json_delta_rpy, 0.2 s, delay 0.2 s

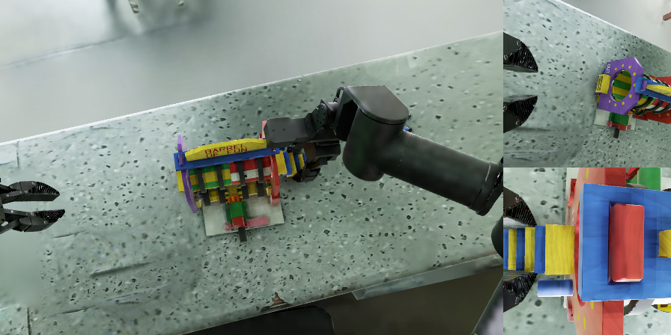R 460 -167 33, -1 27 -96, 100 3 -1, 50. L 401 300 212, 14 -56 -82, -97 -24 0, 27. Camera 148 -13 1018, 31 -5 -95, -17 -99 0

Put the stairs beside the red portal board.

{"right": {"position": {"x": -0.2, "y": 0.3, "z": -0.1}, "grip": 0.65}, "left": {"grip": 0.27}}
